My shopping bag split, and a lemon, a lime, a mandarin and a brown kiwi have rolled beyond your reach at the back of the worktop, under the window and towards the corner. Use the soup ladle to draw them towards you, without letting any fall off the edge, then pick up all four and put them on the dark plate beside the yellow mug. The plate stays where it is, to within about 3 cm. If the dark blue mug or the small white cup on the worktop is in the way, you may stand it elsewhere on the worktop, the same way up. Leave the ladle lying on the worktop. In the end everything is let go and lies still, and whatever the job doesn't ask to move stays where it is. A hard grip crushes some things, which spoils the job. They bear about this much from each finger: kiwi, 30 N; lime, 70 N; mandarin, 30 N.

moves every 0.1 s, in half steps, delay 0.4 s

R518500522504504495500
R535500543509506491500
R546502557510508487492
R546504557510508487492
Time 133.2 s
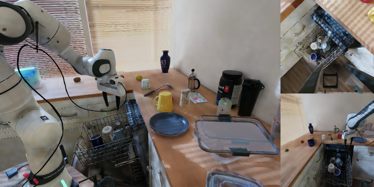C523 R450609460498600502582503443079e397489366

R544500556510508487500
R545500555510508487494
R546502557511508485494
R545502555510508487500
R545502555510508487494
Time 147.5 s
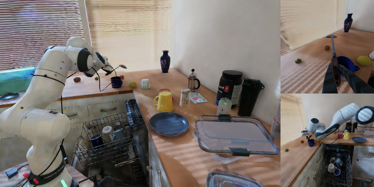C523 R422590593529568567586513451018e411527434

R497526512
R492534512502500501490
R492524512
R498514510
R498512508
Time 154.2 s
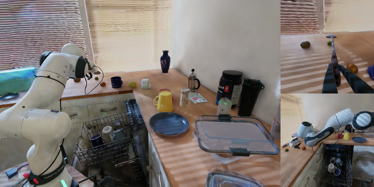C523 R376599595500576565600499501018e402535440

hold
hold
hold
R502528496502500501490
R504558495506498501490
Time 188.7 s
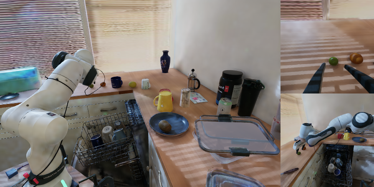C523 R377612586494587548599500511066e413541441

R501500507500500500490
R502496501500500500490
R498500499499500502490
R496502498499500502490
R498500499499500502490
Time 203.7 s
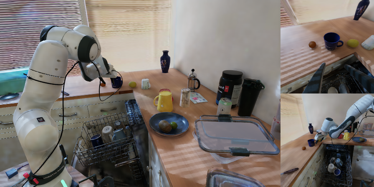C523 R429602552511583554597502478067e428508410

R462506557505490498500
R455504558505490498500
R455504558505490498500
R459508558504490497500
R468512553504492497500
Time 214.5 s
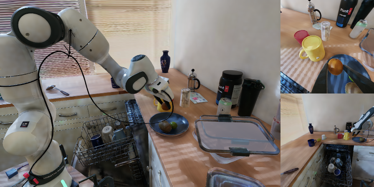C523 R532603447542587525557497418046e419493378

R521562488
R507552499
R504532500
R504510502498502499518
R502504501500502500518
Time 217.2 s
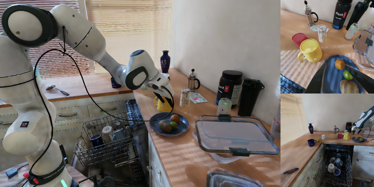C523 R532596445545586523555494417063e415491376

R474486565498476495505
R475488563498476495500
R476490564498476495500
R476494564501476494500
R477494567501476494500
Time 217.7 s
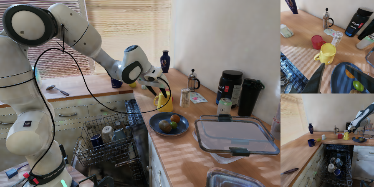C523 R524591462543585531571489431071e413491378

R475496566498476495500
R475496566498476495500
R475498566498476495500
R476502564498476495500
R477502567499476493505
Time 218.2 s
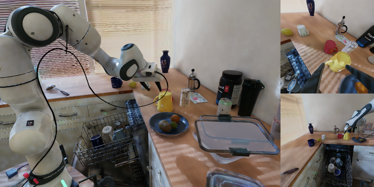C523 R517588478540583539584483449074e414492380

R475504566499476493505
R475506566498476495500
R477506567498476495500
R477506567498476495500
R474508565498476495500
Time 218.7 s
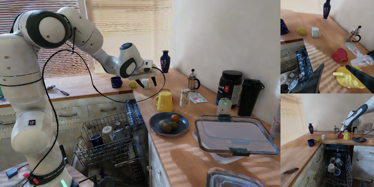C523 R510588493536582545592477468076e418493384

R475510566498476495500
R478510565497476492500
R477510567496476494500
R475510568498476495500
R475508566498474495500
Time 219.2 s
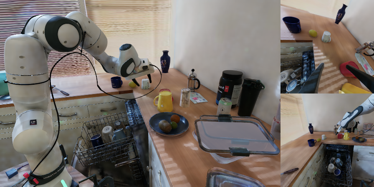C523 R502590512529581552595471492078e424497390

R476510564498476495500
R475510566498476495500
R477508567498476495500
R475510566498476495500
R475510566496476494500
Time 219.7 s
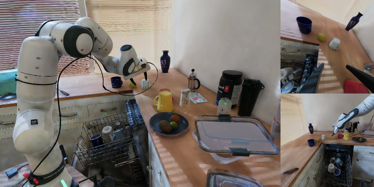C523 R495592529521580555592465515078e431502397

R475508568496476494500
R477508567498476495500
R478510565498476495500
R475512566498476495500e512544545
R475508568498476495500e506546547
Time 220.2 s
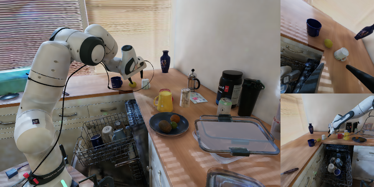C523 R487594545513581557584460537078e438510405

R477512567498478495500
R484518557498482495500
R489520550498484495500
R489514541497486496500
R495504524498494499500
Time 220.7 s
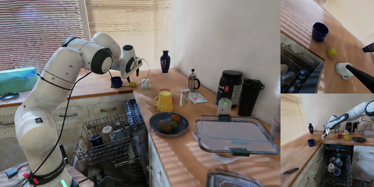C523 R480596561505581558572457554078e441520414

R499510515500498500500
R500518513
R499522517501498498500
R501516516
R501510512
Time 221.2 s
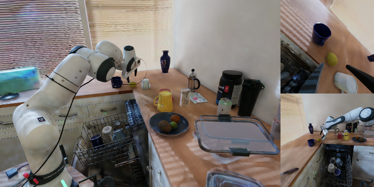C523 R476600572500582557563456564078e442531424

R504510511500498500500
R501514512
R501514512498498499500
R500508509
R503504504
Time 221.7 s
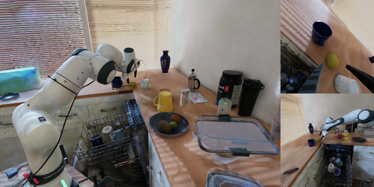C523 R475603575500582557562455565078e442534426

R504502500
R503504499
hold
hold
hold
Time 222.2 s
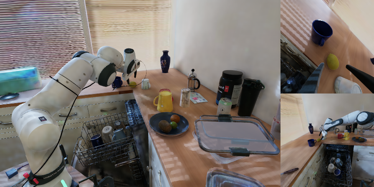C523 R475605577499583556561456566078e442538428

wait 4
R499524517
R498550532
R498550532
R501532525501500498495
R504516520501500498495
R500516513500500500490
R498512510500500500490
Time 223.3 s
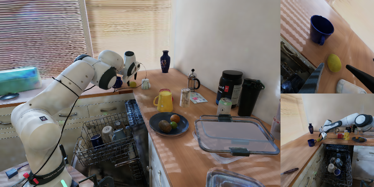C523 R475612580499583556561456566078e441543431

R501498503500500500490
R500496500500500500490
R497504501500498500490
R497506501500498500490
R497506501499500502495
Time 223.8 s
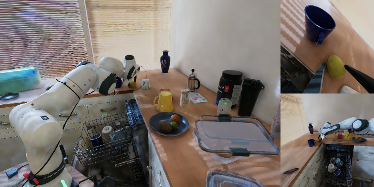C523 R475617584500582557561455565064e439551435

R497504501499500502495
R501474489497502501495
R501444479496504503505
R509424440494512504500
R511428410490518506500
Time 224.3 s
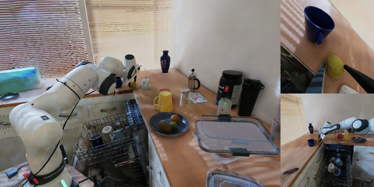C523 R475616584500582557561455565060e440550434

R515444394488520507500
R514444400489520508500
R504466444496512505500
R498492481
R492510507
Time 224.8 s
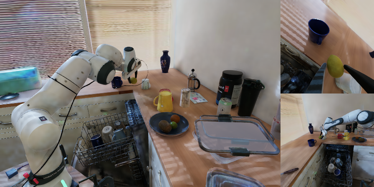C523 R478602571503585553569460560060e441534426

R498506504
R503492499
R499494497
hold
hold
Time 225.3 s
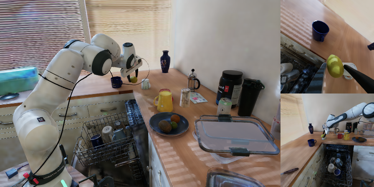C523 R479597562505586550574464556060e440523418

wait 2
R508500475497502501500
R514500447493504501500
R520498425490506502500
R516496428492504503500
R511498434492504503500
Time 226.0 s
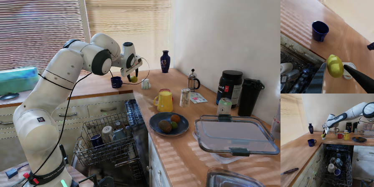C523 R480596561505587550575464556060e439521417

R515500432492504503500
R515498430492504503500
R515498432494504504500
R515500432492504503500
R512500433492504503500
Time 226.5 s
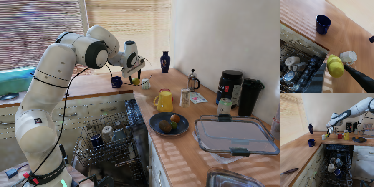C523 R484596546505590544577469555060e438514409

R514496434493506501500
R515496432493506501500
R515500432492504503500
R514500434492504503500
R516498434492504503500
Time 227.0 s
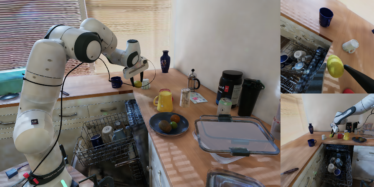C523 R490596527505593536581475553060e435506400

R515498432492504503500
R516498434492504503500
R519498432493506501500
R516498433492506503500
R518498433492504503500
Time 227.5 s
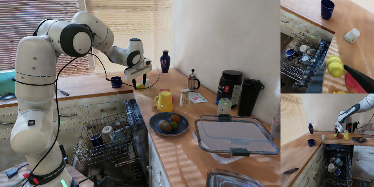C523 R494595509505595529584480551060e430500393

R520498434492504503500
R520500434493504501500
R518498433492504503500
R521496437492506503500
R524498436492504503500
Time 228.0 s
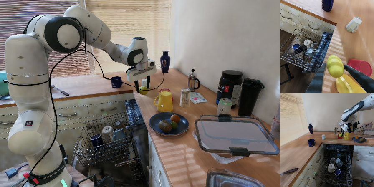C523 R499595493504597523586485548060e426497388

R524500436493504501500
R525498434492504503500
R525496437492504503500
R529498439490506502500
R531498439491506500500
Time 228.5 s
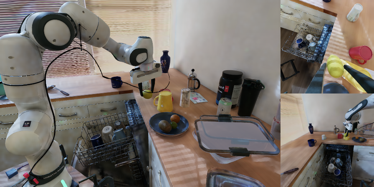C523 R505595476503599516589490545060e423495384

R533498440490504502500
R534496438492504503500
R535502439492504503500
R535508441492504503500
R535510446490504502500
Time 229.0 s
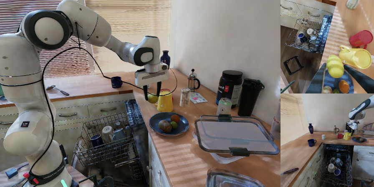C523 R512595460502600509591494541060e422494381

R530526455493504501500
R522546464495502502500
R511568481
R508572493
R504570500
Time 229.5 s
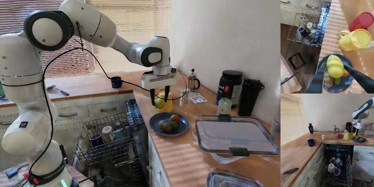C523 R522596443500600502593499537060e425495380

R503540499
R504524500
R502516501
R500518500498502499518
R503512499498502499518
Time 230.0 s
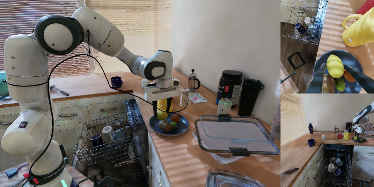C523 R524612439499600500593501536060e431497380

R503502499498500499510
hold
R500466500
R500432500
R471406510
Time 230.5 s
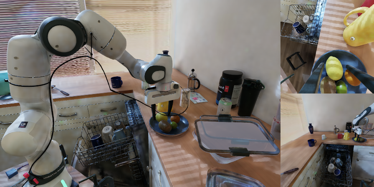C523 R524615439499600500594500535077e433498381

R440414525
R417432536
R412438536
R448466517
R485492504
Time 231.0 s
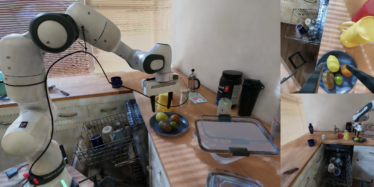C523 R521601440500600499593500536077e426495380

R509512495
R506508501
hold
hold
hold
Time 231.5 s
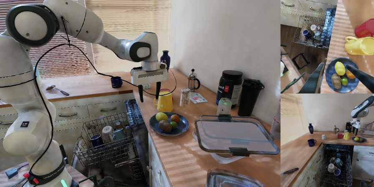C523 R508591446500600499594501535077e414492378

hold
hold
hold
hold
hold
